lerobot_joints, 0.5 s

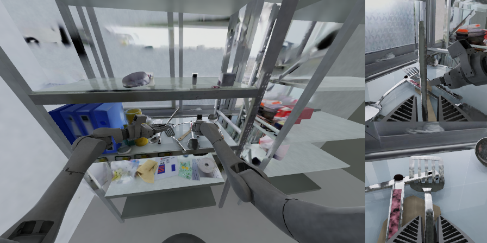R joints -15 0 -19 -77 33 -48 -39, 827 -121 30, 83 -9 -55, -11 -99 0, 19. L joints 47 35 -8 -117 -29 40 -43, 630 131 167, 66 -71 -24, -73 -68 1, 26. Base. Camera 51 22 541, 87 -1 -50, 0 -100 1
{"right_j1.pos": -15.4, "right_j2.pos": 0.2, "right_j3.pos": -19.3, "right_j4.pos": -76.8, "right_j5.pos": 32.7, "right_j6.pos": -47.7, "right_j7.pos": -38.8, "right_grip.pos": 16, "left_j1.pos": 47.0, "left_j2.pos": 34.6, "left_j3.pos": -7.8, "left_j4.pos": -117.1, "left_j5.pos": -28.8, "left_j6.pos": 40.2, "left_j7.pos": -42.7, "left_grip.pos": 22, "forward.pos": 0.0, "left.pos": 0.0, "turn_left.pos": 0.0}

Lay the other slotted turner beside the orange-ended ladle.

{"right_j1.pos": -14.8, "right_j2.pos": -0.5, "right_j3.pos": -18.0, "right_j4.pos": -79.2, "right_j5.pos": 33.7, "right_j6.pos": -50.8, "right_j7.pos": -39.4, "right_grip.pos": 0, "left_j1.pos": 47.0, "left_j2.pos": 34.6, "left_j3.pos": -7.8, "left_j4.pos": -117.1, "left_j5.pos": -28.8, "left_j6.pos": 40.2, "left_j7.pos": -42.7, "left_grip.pos": 0, "forward.pos": 0.0, "left.pos": 0.0, "turn_left.pos": 0.0}
